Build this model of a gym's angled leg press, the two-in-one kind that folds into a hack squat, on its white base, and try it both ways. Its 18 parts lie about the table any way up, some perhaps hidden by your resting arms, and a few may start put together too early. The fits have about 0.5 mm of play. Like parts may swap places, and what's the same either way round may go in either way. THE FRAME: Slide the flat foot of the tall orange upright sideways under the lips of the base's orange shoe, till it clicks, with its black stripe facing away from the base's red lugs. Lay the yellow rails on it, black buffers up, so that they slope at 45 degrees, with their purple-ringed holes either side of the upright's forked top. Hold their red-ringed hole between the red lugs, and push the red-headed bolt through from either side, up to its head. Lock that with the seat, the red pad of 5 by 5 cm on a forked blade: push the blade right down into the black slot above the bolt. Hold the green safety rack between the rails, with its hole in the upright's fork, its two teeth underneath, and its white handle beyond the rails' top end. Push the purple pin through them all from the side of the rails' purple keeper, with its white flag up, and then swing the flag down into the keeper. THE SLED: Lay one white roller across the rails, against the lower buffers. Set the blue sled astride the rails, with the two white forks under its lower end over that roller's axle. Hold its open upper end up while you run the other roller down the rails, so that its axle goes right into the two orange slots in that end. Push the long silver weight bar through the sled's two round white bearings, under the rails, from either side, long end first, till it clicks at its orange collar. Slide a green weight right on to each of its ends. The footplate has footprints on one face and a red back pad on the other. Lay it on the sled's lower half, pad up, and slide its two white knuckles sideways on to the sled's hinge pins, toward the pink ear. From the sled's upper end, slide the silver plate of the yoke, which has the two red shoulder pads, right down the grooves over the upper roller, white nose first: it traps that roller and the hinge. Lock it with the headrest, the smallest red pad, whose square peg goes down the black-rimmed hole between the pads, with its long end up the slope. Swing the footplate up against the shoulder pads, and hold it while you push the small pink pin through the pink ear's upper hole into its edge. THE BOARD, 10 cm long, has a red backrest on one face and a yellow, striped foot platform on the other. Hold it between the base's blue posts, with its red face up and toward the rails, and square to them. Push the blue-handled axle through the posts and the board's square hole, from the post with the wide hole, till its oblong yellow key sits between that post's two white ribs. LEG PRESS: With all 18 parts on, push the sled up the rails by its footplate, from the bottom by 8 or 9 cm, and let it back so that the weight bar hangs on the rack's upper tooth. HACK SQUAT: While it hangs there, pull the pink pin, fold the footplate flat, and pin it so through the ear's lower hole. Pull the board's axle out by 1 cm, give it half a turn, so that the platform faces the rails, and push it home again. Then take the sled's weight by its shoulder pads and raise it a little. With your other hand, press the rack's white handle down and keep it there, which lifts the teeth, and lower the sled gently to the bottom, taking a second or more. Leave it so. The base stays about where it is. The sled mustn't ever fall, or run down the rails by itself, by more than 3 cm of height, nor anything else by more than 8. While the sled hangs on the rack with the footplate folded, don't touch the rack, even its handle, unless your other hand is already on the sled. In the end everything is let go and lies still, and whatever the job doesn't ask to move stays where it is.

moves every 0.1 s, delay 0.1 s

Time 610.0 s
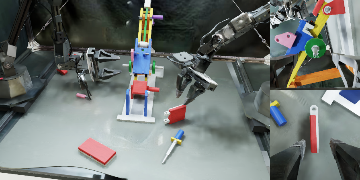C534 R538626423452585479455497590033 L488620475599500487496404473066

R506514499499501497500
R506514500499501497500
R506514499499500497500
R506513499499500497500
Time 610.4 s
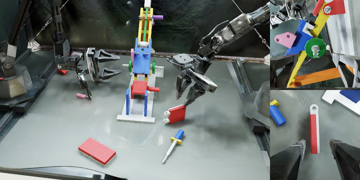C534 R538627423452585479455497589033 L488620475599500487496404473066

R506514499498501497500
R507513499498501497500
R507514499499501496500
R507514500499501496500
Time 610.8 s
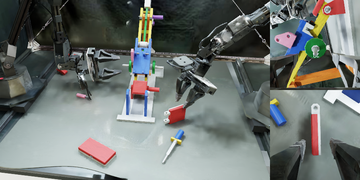C534 R538629422452585478455497589033 L488620475599500487496404473066

R506514500499501497500
R506513499499501497500
R507513499498501497500
R507514499499501497500
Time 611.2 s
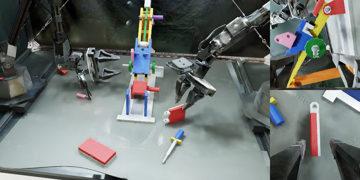C534 R537631423452585479455497589033 L488620475599500487496404473066

R507514499499501497500
R507513500499501497500
R507513499498501497500
R508514498498501497500
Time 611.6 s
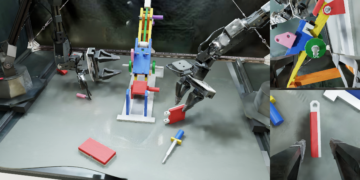C534 R537632423452585479455497589033 L488620475599500487496404473066

R507514499499501497500
R507514500499501496500
R508514499499501496500
R507513499498501497500
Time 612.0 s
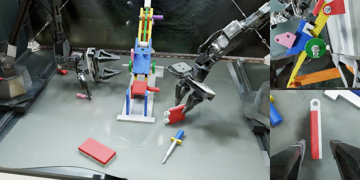C534 R537634423452585479455497589033 L488620475599500487496404473066

R507513499499501497500
R508513499498501497500
R508513499499501497500
R508513499499501497500
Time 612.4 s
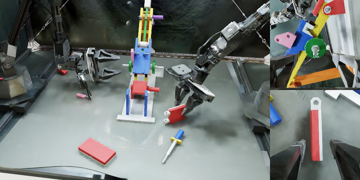C534 R537636422452585478455497589033 L488620475599500487496404473066

R507513499499501497500
R508511499498501496500
R508510498498501496500
R508509499499500497500
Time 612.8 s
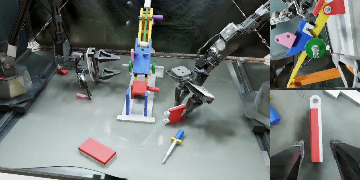C534 R537638423452585479455497589033 L488620475599500487496404473066

R507508499499501497500
R508508499498501497500
R508508498498501497500
R508508499498501497500
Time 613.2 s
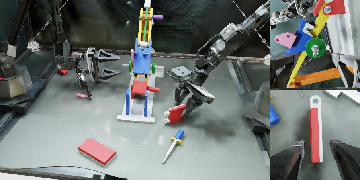C534 R537638423452585479455497589033 L488620475599500487496404473066

R508508499499501497500
R508508499499501496500
R508508499499500496500
R508507499499500497500
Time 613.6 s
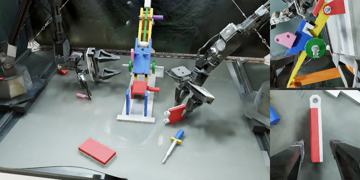C534 R537638423452585479455497589033 L488620475599500487496404473066

R507507499499501497500
R506507499498501497500
R507507498498500497500
R506507499498501497500
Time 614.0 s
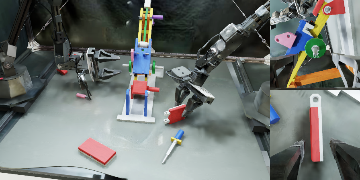C534 R538638423453586479455498589033 L488620475599500487496404473066

R506507499
R506506500
R506506500
R506506500
R506506500
R506506500
R505506499
R504504499
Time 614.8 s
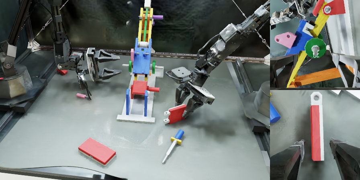C534 R538639423454586478455499589033 L488620475599500487496404473066

R503503499
R503503499
R502502499
R502502500
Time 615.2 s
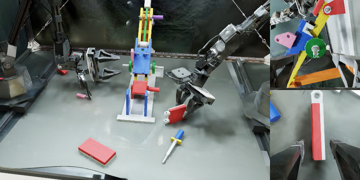C534 R539639423454586478456500590033 L487620475599500487496404473066

R502502500500499500468
R502502500500499500468
R502502499500500499482
R503502499500500499487
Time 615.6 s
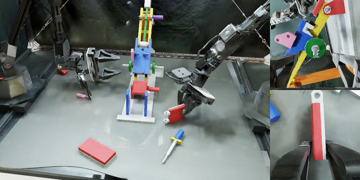C534 R539639423454586478456500590014 L487620475599500487496404473066

R502502499500500499487
R502502499501499500487
R502502499
R502502499
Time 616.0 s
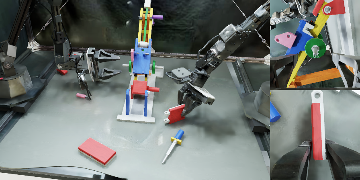C534 R539639423454586478457500590014 L487620475599500487496404473066

R502502499
R502501499
R502502499
R502501499
R502502499
R502501499
R502502499
R502502499
R502502499
R502502499
R502502499
R502502499
R502502499
R502501500
R502501499
R501494499
R501486500499500500490
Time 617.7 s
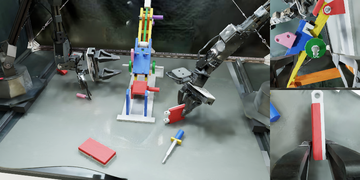C534 R539639423454586478457499590014 L487620475599500487496404473066

R499476498495506501490
R496468498492512502490
R494464499486523501490 L505499484496508505500
R492463500481531501490 L509497468493516510500
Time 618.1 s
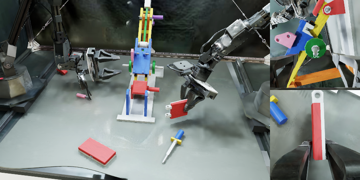C534 R540632422452585477468508594014 L488620474599500486497404474066

R492463500475537501490 L513494450492524518500
R492464500471541502490 L515492438493528524500
R493466499468542501490 L517487443496522527500
R496470499467541501490 L519482453500515527500
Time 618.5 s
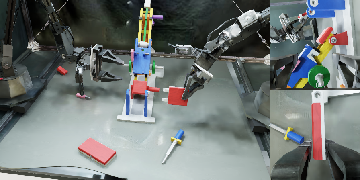C534 R538620421441577476515539591014 L491618458589521460516402485066

R498475500469536500490 L532473469501501523500
R498478501471532500490 L544466480501490519500
R498483501477524500490 L555463481496480514500
R499488501482518501490 L562461478491474510500
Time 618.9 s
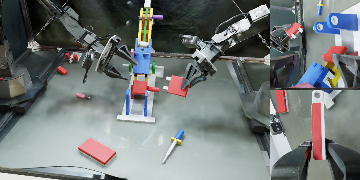C534 R538611421431569477549568554014 L502611447580545460545411490066

R499494501491510501490 L559468475488470509500
R499497501496504500490 L555476472487467510500
L544487470488466511500
L536491467488467511500
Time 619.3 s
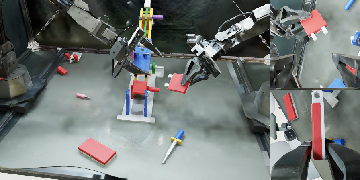C534 R538609420428566477555574539014 L521602439584553485555419522066

R499499502 L524493465490467510500
R499499502 L515494462490466509500
R498499501 L505495464493471507500
R498499501 L499494466495476505500
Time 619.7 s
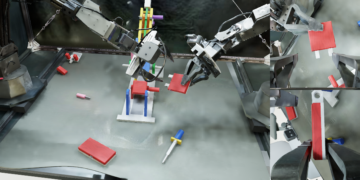C534 R538609421428566477555574539014 L528601429576564512549431554066

R498499501 L500494480498486502500
R498499501 L502493489499495499500
R498499501 L504492496
R498499501 L505492496
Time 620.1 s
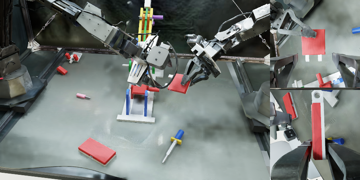C534 R538609421428566477555574539014 L526602422571567522542435563066

R499499501 L504492496
R498499501 L504492496
R498499501 L504492496
R499499501 L504492496
R498499501 L504492496
R499499501 L504493496
R498499501 L502496498
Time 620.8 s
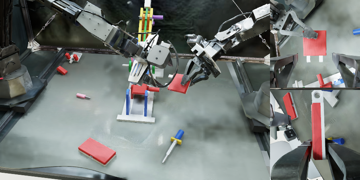C534 R538609421428566477555574538014 L527601422571566522541435564066

R498499501 L501498499
L501499499
R498499501 L501499499
R499499501 L501499499
R498499501 L501499499
R498499501 L501499499
R499499501
R499499501
R498499501
R498499501
R498499501
R498499501
R498499501
hold
R499499501 L504504500
R499499501 L508508501499499499500
R499499500 L512510503
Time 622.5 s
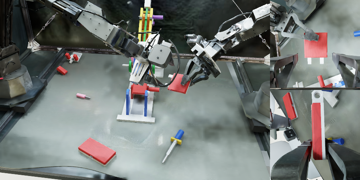C534 R538609421428566477555574539014 L528601422572566522540434564066

R499499500 L513511504499499499500
R499499501 L514511507499499499500
R499499500 L513511509498498499500
R499499501 L509506507
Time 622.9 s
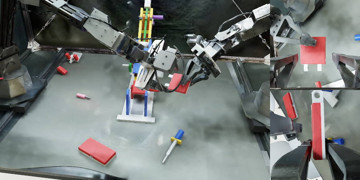C534 R538609421428566477555574539014 L532605421573565521540435565066

R499499501 L508505507
R499499500 L508504507
R499499500 L507504506
R499499501 L507504507
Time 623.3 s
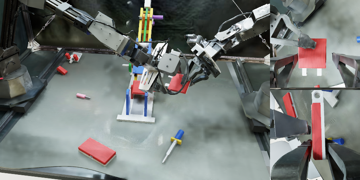C534 R538609421428566477555574539014 L535607422573565521539435565066

R499499501 L507503507
R499499500 L507504507
R498499500 L507505507
R498499501 L506506507
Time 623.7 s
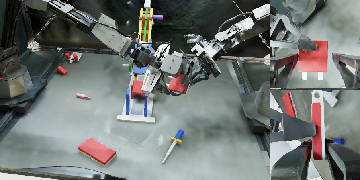C534 R538609421428566477555574539014 L537609423573565521539435566066

R498498501 L504503506
R499498500 L502501505
R498498501 L501500504
R498498501 L501499504
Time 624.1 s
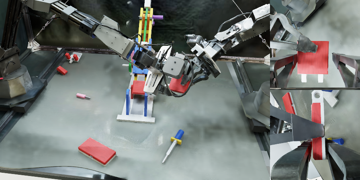C534 R538609421428566477555574539014 L538610423573565521539435566066

R498498500 L501499504
R498498500 L501499504
R498498501 L501499504
R498498501 L501499504
R498498500 L501499504
R498498500 L501499502
R498498501
R498498501
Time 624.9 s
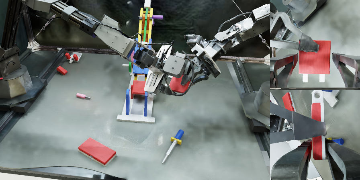C534 R538609421428566477555574539014 L538610424573565521538435566066

R498498500
R498498500
R498498501
R498498501
R498498500
R498498500
R498498501
R498498501
R498498501
R498498500
R498498501
R498498501
R498498500
R499498500 L499500500500500499460
R498498501 L499501500500500499460
R499498500 L499501501500500500460
R498498500 L499500500500500500460
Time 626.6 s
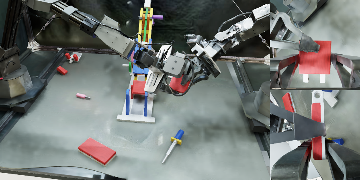C534 R538609421428566477555574539014 L538610424573565522538435566058

R498498500 L499500500500500500460
R498498500
R498498500
R498498500
R498498500
R498498500
R499498500
R498498500
R499498500
R499498500
R499497500
R499497500
R499498500
hold
hold
R499498500
R499498500
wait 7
R499499500500500500515
R499499500500500500515
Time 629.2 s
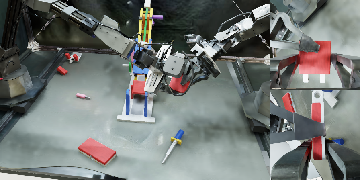C534 R538609421428566477555574539015 L538610424573565522538435566058

R500499500500500500512
R502502500
R502503499
R502504499
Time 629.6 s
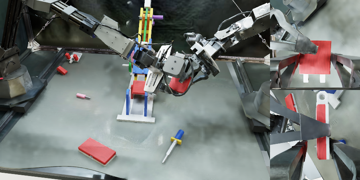C534 R537608421427565478554574539027 L538610424573565522538435566058

R502504500
R502504500
R502504500
R502504500
R502504500
R502504499
R502504499
R502504499
R502504500
R502504500
R502504500
R502504499
R502504499
R502504500
R502504500
R502504500
R502504500
R502504500
R502504499
R502504499
R502503500
R502504500
R502504500
R502503500
R502503500
R502503499
R506499501
R511495502
R516489505
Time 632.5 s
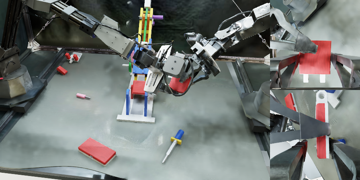C534 R538607421428565477555574539027 L538610424573565522538435566058

R520487507
R523485508
R524484508
R516490505
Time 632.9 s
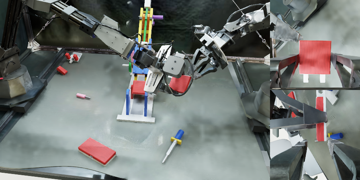C534 R544602423428565477554574539027 L538610424573565522538435566058

R507496503
R502499501
hold
hold
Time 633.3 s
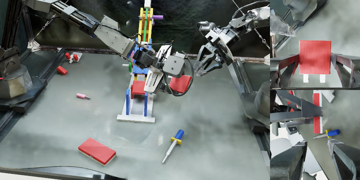C534 R547600424428566477555574540027 L538610424573565522538435566058

hold
hold
R505488505505495501539 L495496516508500507490
R511475508510489502539 L491490532515500513490
R512473513520478504525 L482487542520503522490
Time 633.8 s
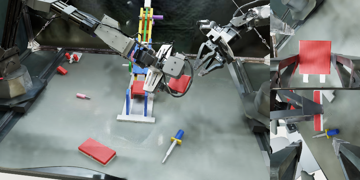C534 R549598424429566477553573544051 L537609426570567525543433560058

R511476516528469506506 L476483546521506528490
R508481517531464508500 L470481537518511532490
R505486517531463509500 L466482528513514534490
R496487521530462510500 L464484518508518534490
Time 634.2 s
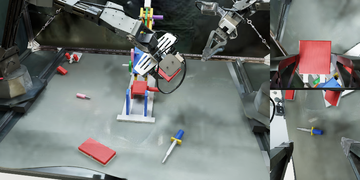C534 R552590430433569473521553582066 L528606440547580538573441534058

R490486523529460511500 L464485512504520534490
R480486527528459513500 L465487508499523532490
R473486531528459514500 L466488506496524530490
R465488534528459516500 L472495509494520524490
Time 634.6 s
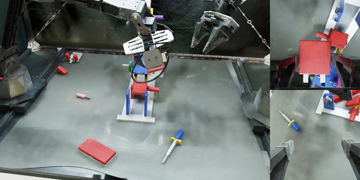C534 R548585438438571466466515593066 L516602444520592534597477506058

R460491537528458517500 L479501512494517518490
R454498538527458518500 L488505513496509510490
R450503539526458519500 L494507512498503504490
R450509534523462518500 L496509511
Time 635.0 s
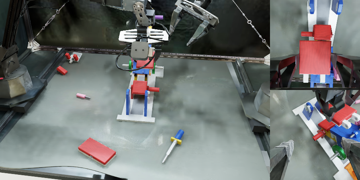C534 R534584452443572460424472558066 L510603448507596528599496488058

R452511530520466517500 L498510510
R461511521515474514500 L497507507
R468509513511479511500 L497504504
R481503503506488507500 L497502502
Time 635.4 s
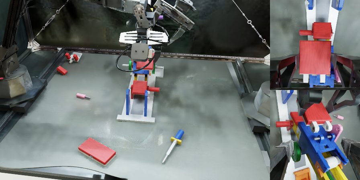C534 R519590464446572456417447515066 L510605451507596527599496488058

R490498498502495503500 L497501501
R496494495 L497501501
R497493495 L497501501
R498494495 L497501501
